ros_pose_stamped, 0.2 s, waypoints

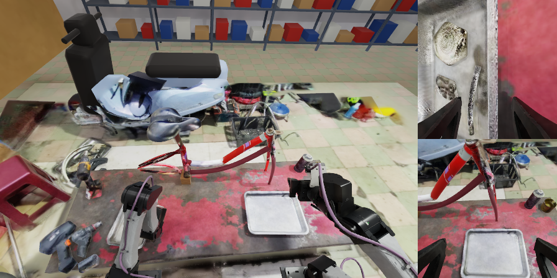R 277 -299 498, 83 -3 -56, -2 -100 3, 90. L 270 368 56, 44 40 -80, -13 -86 -50, 51. Camera -44 80 1101, 66 -4 -75, -3 -100 3
right_pose: {position: {x: 0.2771, y: -0.2985, z: 0.4976}, orientation: {x: 0.884, y: -0.001, z: 0.468, w: 0.016}}
right_gripper: {position: 0.0896}
left_pose: {position: {x: 0.2702, y: 0.3680, z: 0.0559}, orientation: {x: -0.941, y: 0.119, z: -0.205, w: 0.240}}
left_gripper: {position: 0.0508}

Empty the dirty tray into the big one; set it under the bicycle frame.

right_pose: {position: {x: 0.2771, y: -0.2985, z: 0.4977}, orientation: {x: 0.884, y: -0.001, z: 0.468, w: 0.016}}
left_pose: {position: {x: 0.2798, y: 0.3712, z: 0.0442}, orientation: {x: -0.941, y: 0.128, z: -0.213, w: 0.229}}
left_gripper: {position: 0.0504}
